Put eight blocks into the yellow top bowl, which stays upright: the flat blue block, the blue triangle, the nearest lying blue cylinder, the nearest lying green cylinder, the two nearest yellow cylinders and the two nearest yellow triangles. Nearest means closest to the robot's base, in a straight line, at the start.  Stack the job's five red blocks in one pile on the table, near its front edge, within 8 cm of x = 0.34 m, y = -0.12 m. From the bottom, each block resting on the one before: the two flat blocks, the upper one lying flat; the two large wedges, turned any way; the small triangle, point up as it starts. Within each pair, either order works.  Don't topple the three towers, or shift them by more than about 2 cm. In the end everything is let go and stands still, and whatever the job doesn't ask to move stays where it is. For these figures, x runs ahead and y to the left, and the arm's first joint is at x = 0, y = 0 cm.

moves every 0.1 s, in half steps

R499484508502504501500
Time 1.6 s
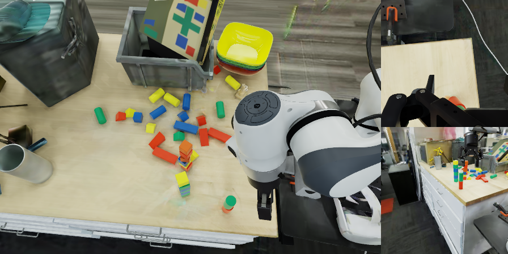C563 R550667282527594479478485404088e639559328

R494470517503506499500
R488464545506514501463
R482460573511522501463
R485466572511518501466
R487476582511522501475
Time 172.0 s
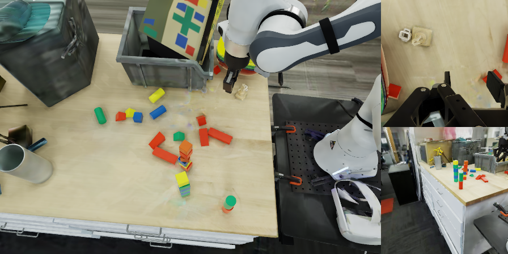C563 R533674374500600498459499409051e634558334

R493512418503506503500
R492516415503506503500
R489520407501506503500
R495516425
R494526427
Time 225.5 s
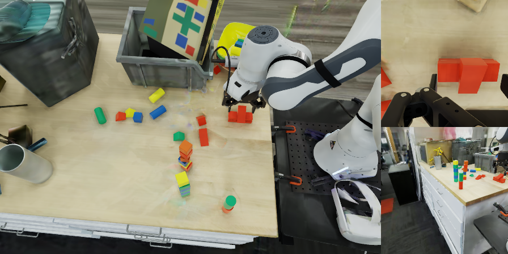C563 R545696364503600498599497490082e631558334

R506472496503536479500
R505482498504542476500
R502490501506544472500
R500500504509544471500
R499506506510544469500
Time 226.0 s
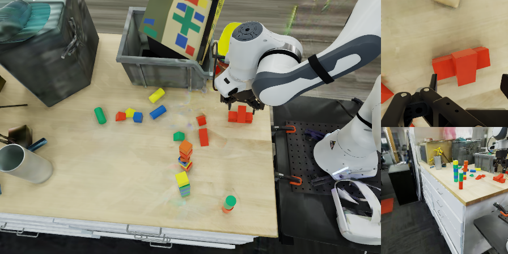C563 R546693363515599497593484466082e627559334

R499508508512544468500
R499508508512544468500
R499506508515544467500
R499506508515544467500
R498506510517544468500
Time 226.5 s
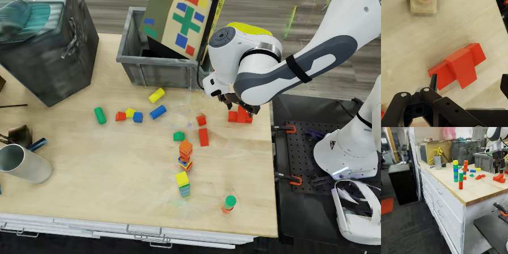C563 R545694362532595495576472442082e617560337

R498506510519542467500
R499504511521542468500
R500504509524540467500
R499504508526540468500
R499502508526538468500
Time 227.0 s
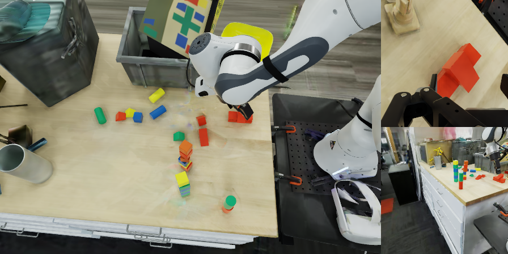C563 R545696362545589494556467424082e607563340

R498502505528538469500
R498502505528538467500
R499502506531536466500
R499502508533534467500
R498502510535534467500
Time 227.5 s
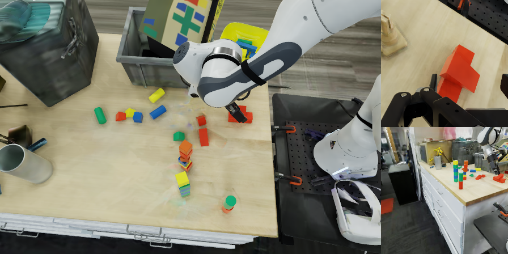C563 R545697361560579493528470409082e596569343

R499502511535532466500
R501502512537532466500
R500502513538530465500
R500502513540530465500
R500502515542528466500
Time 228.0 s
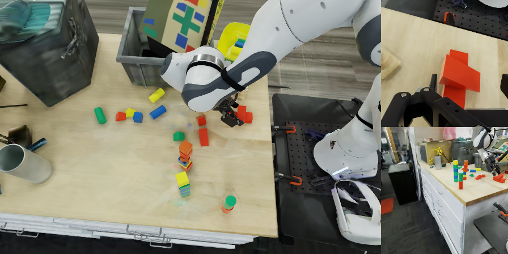C563 R546699361573568492504483401082e586575345

R502504514537522471500
R504506515534518474500
R504502515526510481500
R504502515519506487500
R507502514515502491500
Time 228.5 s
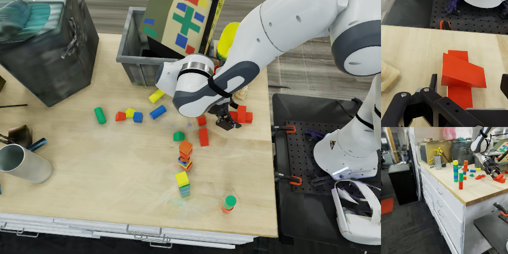C563 R546702361579561492494494400082e579581345

R511502514514500493500
R511500514513500495500
R509498513513500495500
R508496512512498497500
R508494512512498497500
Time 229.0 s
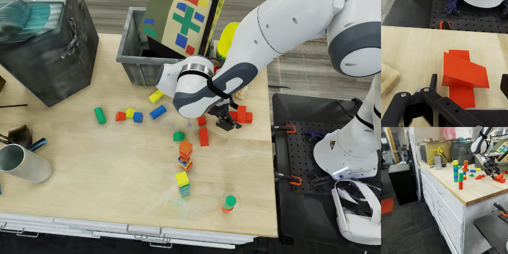C563 R547703361579560491493495400082e578582345

R506494511511498496500
R506494511511498496500
R506494511511498496500
R505494513512498497500
R505492513512498497500
R505494509510498498500
R505494509508500497500
R505494509508500497500
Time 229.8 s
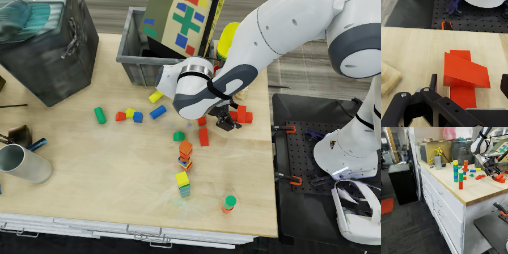C563 R547703362580560493493497400082e578582345

R505494509508500497500
R505494509508500497500
R506494507508500497500
R506494507508500497500
R504494506505498498500
R505494504
R505494504
R505494504
R505494504
R505494504
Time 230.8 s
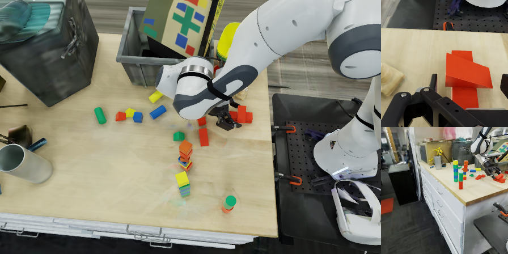C563 R547703362580560494494499400082e578582344

R505494504
R505494502
R504496502
R503496499
hold
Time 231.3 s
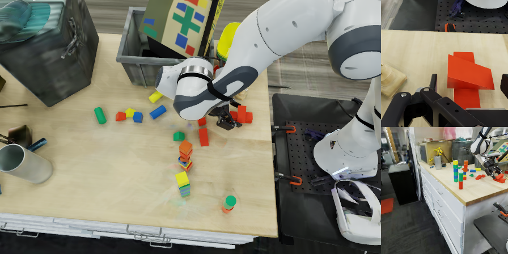C563 R547702363580559495494500400082e578582344

R503496499500502500460
R503498499500502500460
R503498499500502500460
R501498498500500500460
R501498498500500500460
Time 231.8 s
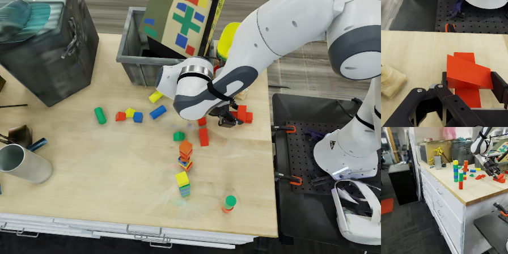C563 R547702363580559495494501400057e578582344

R501498498500500500460
R501498498500500500460
R501498498500500500460
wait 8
R500484500
R500470500
R500466500508504506490
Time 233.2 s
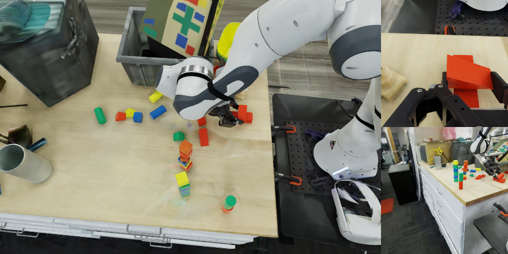C563 R547701363581559495494501400057e579581343

R497468501518506513490
R499474502528510520490
R504484502535512525490
R506492501540514529490
R508496501541516532490
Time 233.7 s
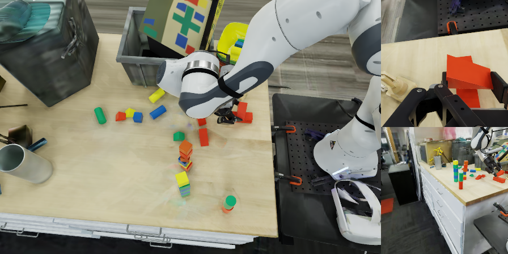C563 R546696363574567502486519403057e585575341

R508498501541518532490
R508498501540518533490
R507498503539518535490
R507498503539520535490
R507496503536520536490
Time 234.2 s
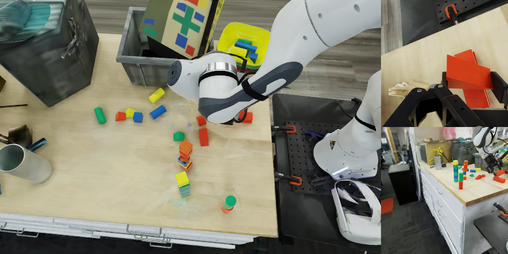C563 R545696364564576512471538412057e594569338

R507496503536520536490
R507496503535520538490
R505498502533522539490
R506498501533522539490
R505496502530522540490
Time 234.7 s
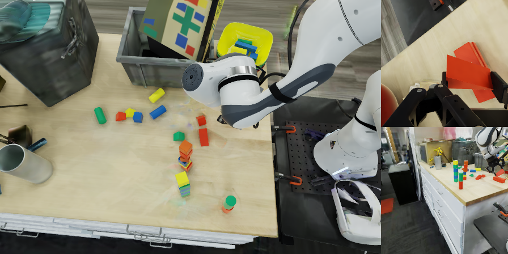C563 R545695365548584524449550430057e606563336

R504496502530522540490
R504496502529522542490
R504496500527522541490
R504496500527522543490
R503496499524522544490
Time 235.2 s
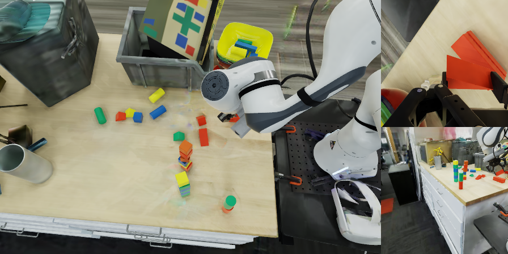C563 R544694366535587535431549447057e615561335

R503496499524522544490
R502496496521522545490
R502494495521522545490
R501494494519522544490
R502494496519522546490
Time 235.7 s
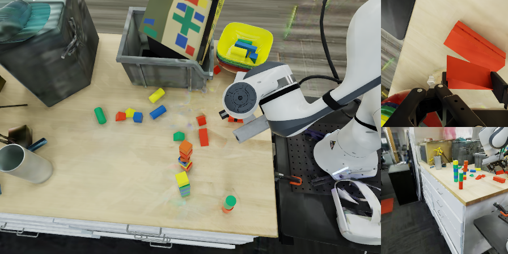C563 R543692367517587547411534468057e625559334

R501496498517522545490
R499496502516522547490
R501500503516522547490
R500502504513520548490
R502510501510516542490
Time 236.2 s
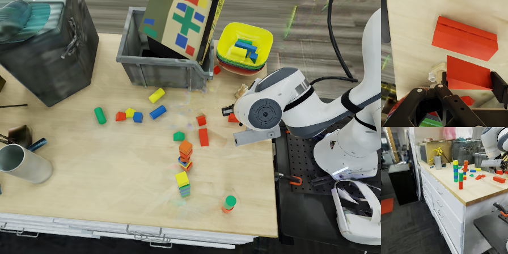C563 R542692368502583556402513484057e630558333

R503516499507514534490
R503514497501508522490
R502516496499504513490
R502518496497500507490
R501522498
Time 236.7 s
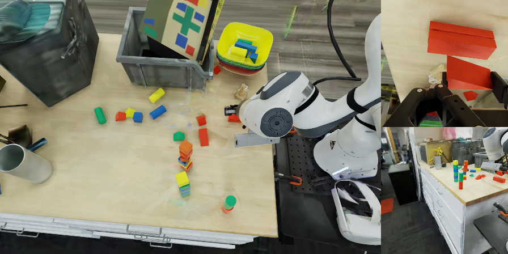C563 R543693368494579560400500491057e631558332

R500526496
R500524496
R498522495
R498518495
R498516495
